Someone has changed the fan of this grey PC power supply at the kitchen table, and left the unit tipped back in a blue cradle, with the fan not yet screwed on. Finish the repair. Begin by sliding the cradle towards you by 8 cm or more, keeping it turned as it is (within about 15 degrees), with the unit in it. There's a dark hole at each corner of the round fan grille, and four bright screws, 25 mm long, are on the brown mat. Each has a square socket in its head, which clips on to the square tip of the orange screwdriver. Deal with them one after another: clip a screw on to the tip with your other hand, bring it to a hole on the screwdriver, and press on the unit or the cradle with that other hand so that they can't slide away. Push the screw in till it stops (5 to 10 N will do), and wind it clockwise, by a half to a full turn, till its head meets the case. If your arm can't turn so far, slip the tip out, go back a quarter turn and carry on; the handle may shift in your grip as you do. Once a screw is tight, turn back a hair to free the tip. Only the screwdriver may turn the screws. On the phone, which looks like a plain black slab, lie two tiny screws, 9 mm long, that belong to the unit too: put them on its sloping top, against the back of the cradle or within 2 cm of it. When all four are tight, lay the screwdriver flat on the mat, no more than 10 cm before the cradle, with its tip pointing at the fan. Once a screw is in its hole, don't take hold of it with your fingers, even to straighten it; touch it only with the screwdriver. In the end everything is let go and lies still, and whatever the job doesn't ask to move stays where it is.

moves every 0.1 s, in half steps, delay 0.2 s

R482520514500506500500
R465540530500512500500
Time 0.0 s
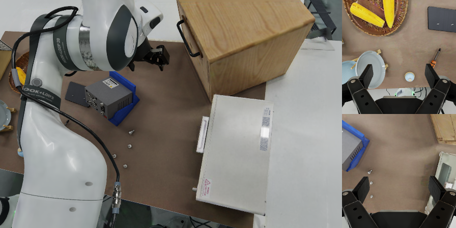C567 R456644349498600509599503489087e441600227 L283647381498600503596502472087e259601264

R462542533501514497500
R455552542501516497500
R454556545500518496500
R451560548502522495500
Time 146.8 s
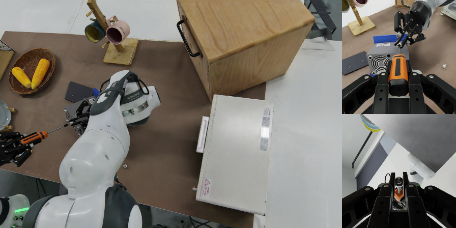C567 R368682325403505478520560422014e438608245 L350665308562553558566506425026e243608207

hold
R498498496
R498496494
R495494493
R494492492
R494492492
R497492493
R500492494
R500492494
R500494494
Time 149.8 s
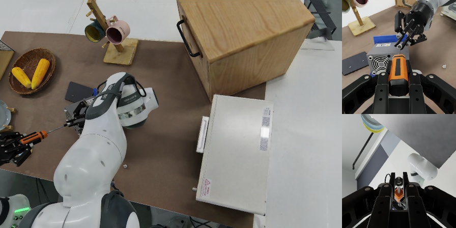C567 R367681323402506480519560422014e437606241 L350665308562553558566506425026e243608207

R485488485
R485488485
R485488485 L499504498
R485488485 L499504498
R486488486 L500504500
R486488486 L500504500
R486488486 L500506500
R486488486 L500506500
R488488486 L500506500
R488488486 L500506500
R488488487 L500508500
R488488487 L500508500
R488488487 L500508500
R488488487 L500508500
R488488487 L500508500
R488488487 L500508500
R488488487 L500508500
R488488487 L500508500
R491490489 L500508500
R493492492 L500508500
R495492493 L500508500
R496494495 L500508500
R498496496 L500508500
R502498499 L500508500
R503498501 L500508500
R505500502 L500508500
R509502505 L500508500
R509504507 L500508500
R509504507 L500508500
R509502507 L500508500
R509502507 L500508500
R509502507 L500506500
R509500507 L500504500
R509498507
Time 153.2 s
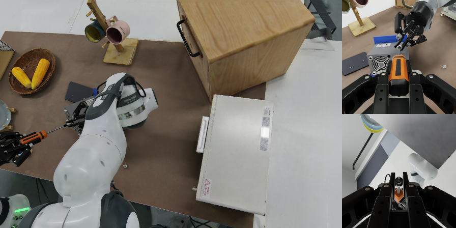C567 R366681323402506480519559422014e437606242 L350665308562553558566506425025e243608207

R506496504
R504494500
R502494499
R500494496
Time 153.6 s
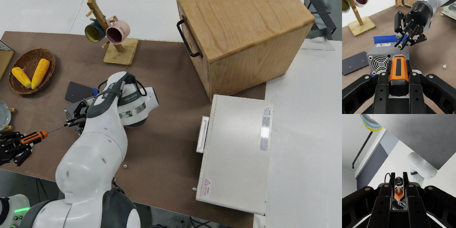C567 R366681324402505479520559422014e437607243 L350665308562553558566506425025e243608207

R500494496
R500494496
R500494496
R500494496
R500494496
R500494496
R497492493
R494490490
R490486487 L499500498511510511490
R487484484 L499502498521518519490
R487486484 L501502497528526527490
R487488484 L502502499532528530490
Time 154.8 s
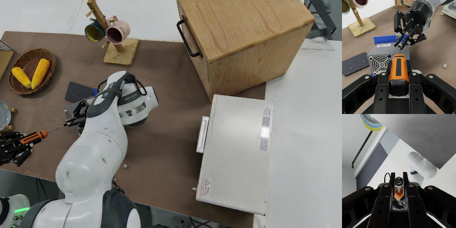C567 R366680324402505478520560422014e437607243 L350665308562553559563512423025e243608207

R488490486 L504502500534530531490
R490492487 L507502501534530531490
R490492487 L508502503534530531490
R490494491 L509502505534530531490
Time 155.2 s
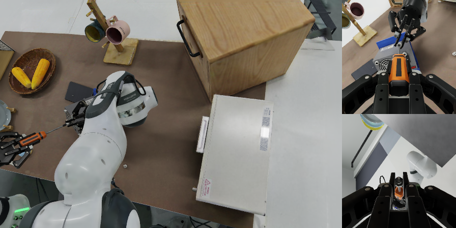C567 R366680323403505478520560423014e437606242 L350665307562552559548535419025e241608208

R491494493 L507504508534530531490
R490496497 L508504510534530531490e506494510
R491498499 L509506511534530531490e510494509
R491498499 L509506511534530531490
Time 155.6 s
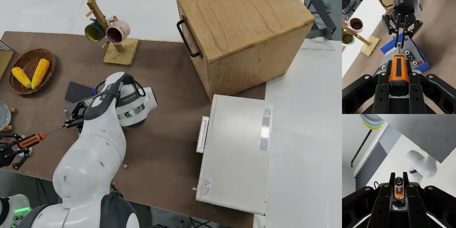C567 R366679322403505478520560423014e437605241 L349665306562552559528555422025e240608208

R489498500 L507506512524520522490
R489498500 L506506510512510513490
R496504506 L506504508504504505490
R496504506 L506504508
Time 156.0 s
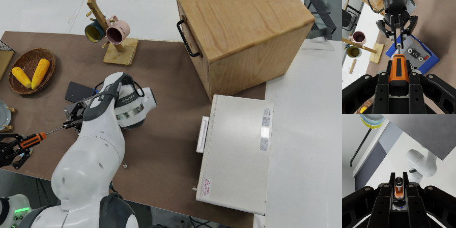C567 R365678321403505478521560423014e437605240 L350665307563552558510569428025e240608208

R496504506 L506504508
R496504506 L506504508
R496504506 L506504508
R496504506 L506504508
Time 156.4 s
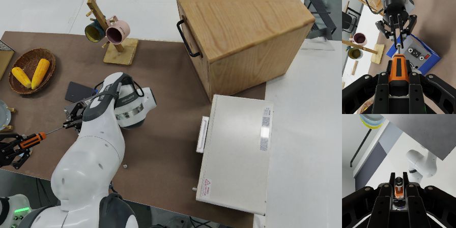C567 R365678321403505478521560423014e437605240 L350665307563552558509570429025e240608208

R496504506 L506504508
R496504506 L506504508
R498502505 L507504508
R498502505 L507504508
R498502505 L507504508
R498502505500500500518 L507504508
R498502505500500500518 L507502508
R498502505500500500518 L507502508
R504506505501500497509 L507498508
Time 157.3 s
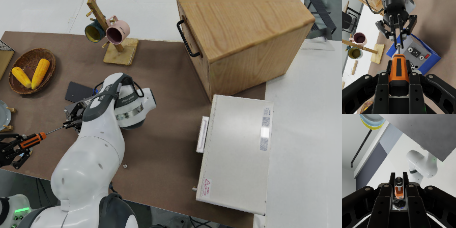C567 R364678321402504478520560422023e437605240 L350666307562552558509570429025e241607209

R516512508 L506490508
R521512513 L504484505
R520512511 L502484504
R516510508 L499484503
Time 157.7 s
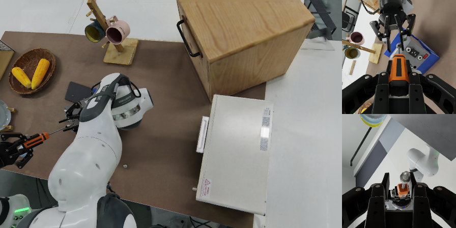C567 R363678321403504478520560422032e436605240 L351668307562553558509569428025e241607210

R511510506 L496486502
R505510502 L496490502
R501510497 L494492500
R498508496 L494494500
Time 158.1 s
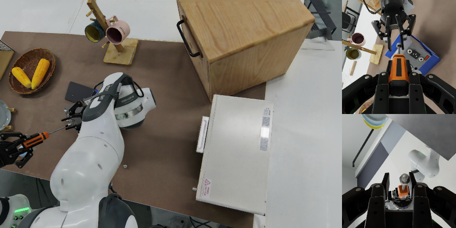C567 R365678322402504479519560422032e437605240 L351666308563552558509569428025e241607210

R497506499 L495496498
R518500506 L495498498
R538494514 L497500497
R552500526500502489500 L484514502494494496490
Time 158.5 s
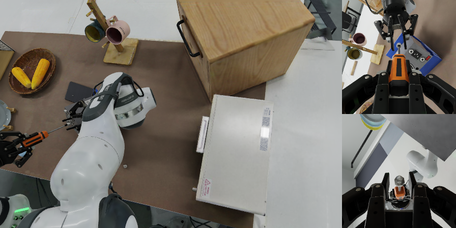C567 R365678322402506479521560423032e437605240 L351665308563551558510569429025e241607210

R559508532500504478500 L469528508488490492490
R553520541500506468468 L453544513479482487490
R543530547500508459468 L443556515473478481490
R531532548501510456470 L446558511474478478490
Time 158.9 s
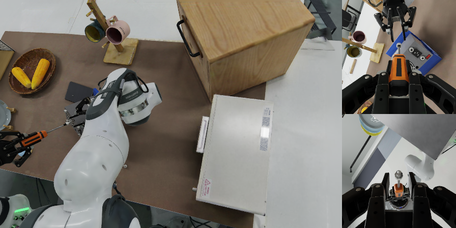C567 R374681326403515481525558423031e438605240 L348667310562553559514566426025e240607210

R519530546503510454486 L453554506476478478490
R511528547502512452500 L473538502468470465490
R505528550504512451500 L490522497460460456490
R502530551504512451500 L500510496453454448490e489510483
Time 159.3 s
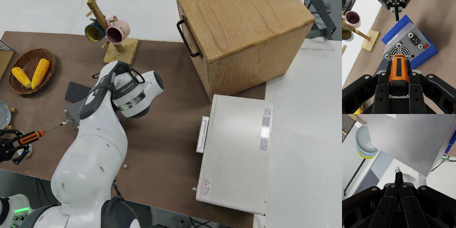C567 R379687335409539486534552422000e438605239 L339674312560556557528553420025e236607211

R502532551503512454500 L503506497449450445490
R502534551503514454500 L494508502449446445490
R501536549503514454500 L489512505448446448490
R498540542502512458500 L488514503446444449490
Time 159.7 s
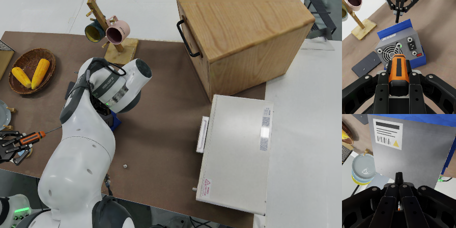C567 R381692344421561493541544420000e435604238 L341674311562554557555521419025e235608210

R493546535501510465500 L489514500444444447490
R485554515500506478500 L490514497444446447490e513512473
R480558499498504490500 L493516494447450450490e512510476
R482552492 L496516491459462463490
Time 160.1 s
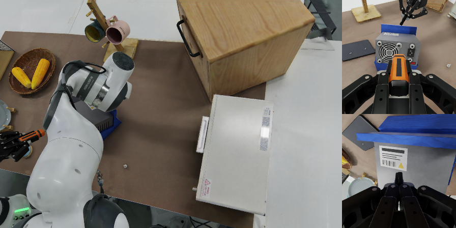C567 R381697350435576500544538419000e433605239 L340674313561554558575483436025e237609207

R488542486 L495516489456462462490
R489530485 L496516491452456457490
R489522483 L501522497460468467490e500498504
R489518483 L505528502473482481490e475488534
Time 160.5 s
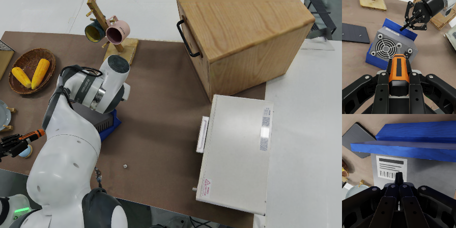C567 R379703351436577500545537418000e431606241 L340674313562553558579455458025e238609206

R489516483 L509532505483492490490
R489516483 L510532504487496495490
R489516483 L513534505490496497490
R489518483 L513534505494498502490
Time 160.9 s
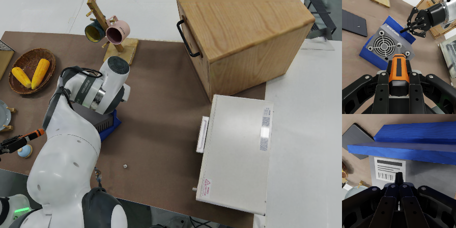C567 R379703351437577500545536418000e431606241 L340674313563553557576444468025e236609208

R486520482 L513534505495498504490e475486549
R485520480 L513532505
R483520479 L511530506
R482520477 L509522507e486492534
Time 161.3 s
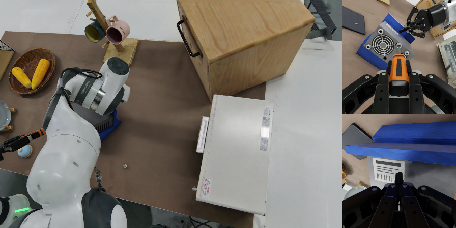C567 R378704350437578500545536418000e431606241 L341676314564554555576443469025e231607214

R483516481 L509518505
R486514482 L507516506
R487512484 L506516504
R487512484 L506516504
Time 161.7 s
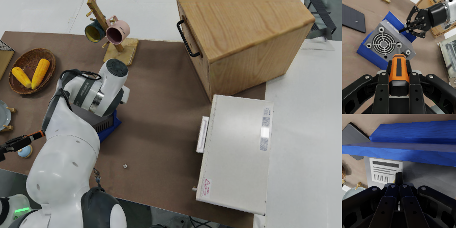C567 R378705349437578500545536418000e431606241 L341677314564554555576442469025e230607216

R487512484 L507514501
R487512484 L505512502
R489512483 L503506501e496498510
R491512482
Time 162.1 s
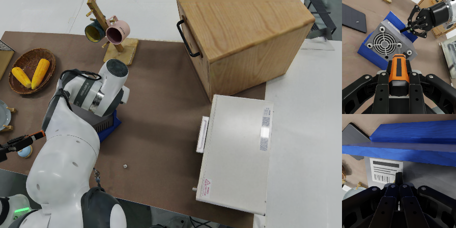C567 R377705350437578500544536418000e431606241 L342678315562555556577444469025e230606217

R490512480
R490512480
R490512480
R490512480
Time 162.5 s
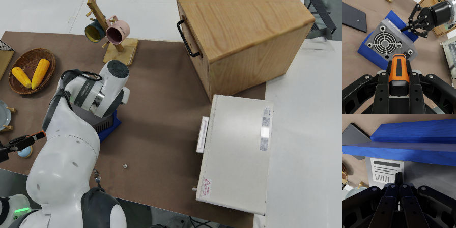C567 R377705350436577501543537417000e431606241 L342679315562555556577444470025e230606218

R490512480
R490512480
R490512480 L502500499
R490512480 L503502501
